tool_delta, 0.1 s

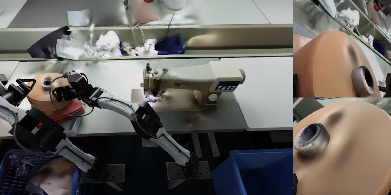R -415 671 493, -87 34 37, 50 54 68, 98. L -553 620 470, 15 43 89, 74 -65 19, 98. Camera 881, 1 83 56, 100 -1 0

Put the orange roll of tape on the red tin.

R491473502511504496500 L474497510491499497500
